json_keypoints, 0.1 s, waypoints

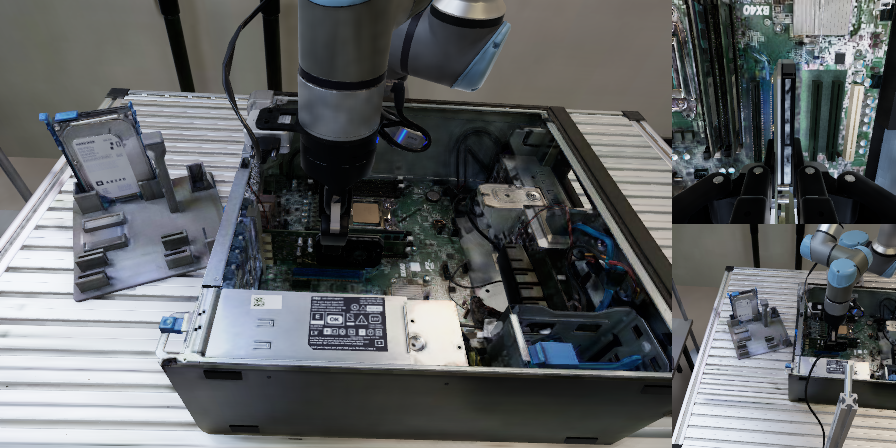R 433 -93 101, 4 0 -100, 100 -3 4, 13. Camera 763 -112 477, -69 5 -72, 2 100 5
{"arm": {"points": [428.9, -92.6, 221.3, 416.7, -92.3, 100.7, 450.0, -93.3, 102.0]}}

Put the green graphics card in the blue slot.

{"arm": {"points": [429.4, -97.4, 220.0, 423.5, -97.3, 99.7, 443.5, -97.8, 100.4]}}
